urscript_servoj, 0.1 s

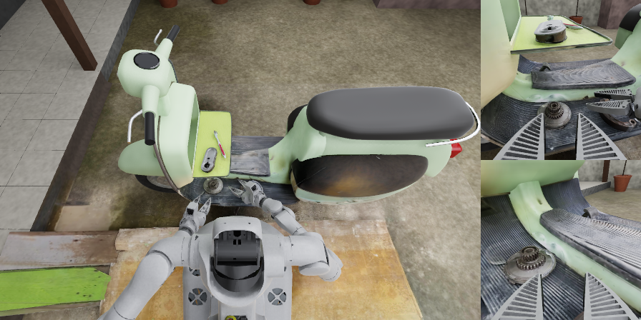R joints -57 -33 -31 -104 21 -16 9, 503 14 69, 65 61 -45, 67 -74 -4, 58. L joints 115 36 -3 -153 -27 22 18, 353 167 203, 84 -22 -50, -25 -97 1, 44. Camera -185 -4 1423, 54 -1 -84, -1 -100 1
servoj([-1.0026, -0.5757, -0.5451, -1.8075, 0.3701, -0.2857, 0.1647]) # right
rq_move(131) # right
servoj([2.0062, 0.6341, -0.0587, -2.6627, -0.4722, 0.3843, 0.3100]) # left
rq_move(162) # left

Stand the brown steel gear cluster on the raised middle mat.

servoj([-0.8614, -0.5443, -0.6156, -1.6644, 0.3287, -0.2210, 0.3351]) # right
rq_move(128) # right
rq_move(160) # left
